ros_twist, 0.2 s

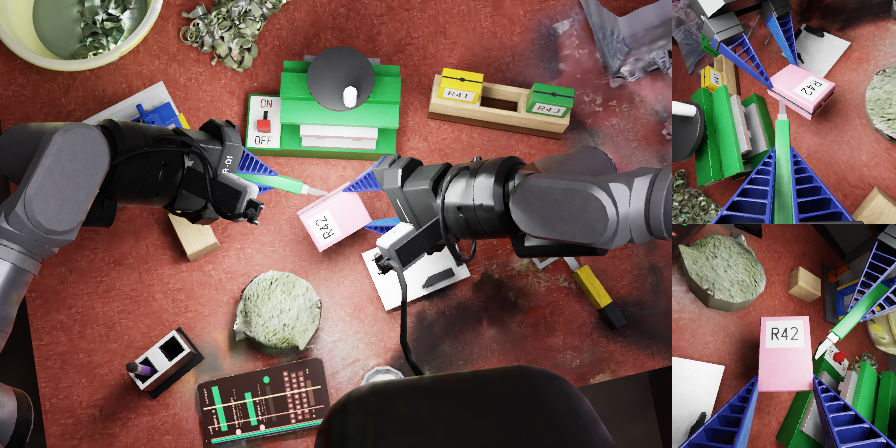R 390 -25 102, 15 73 -66, 74 37 57, 54. L 428 82 139, 0 -73 -68, -78 43 -46, 16. Camera 133 36 1120, 23 -3 -97, -12 -99 0

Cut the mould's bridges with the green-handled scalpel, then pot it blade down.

right_twist: {linear: {x: 0.000, y: 0.000, z: 0.000}, angular: {x: 0.00, y: 0.00, z: 0.00}}
right_gripper: {position: 0.013}
left_twist: {linear: {x: -0.006, y: -0.015, z: -0.004}, angular: {x: 0.00, y: 0.04, z: 0.04}}
left_gripper: {position: 0.000}
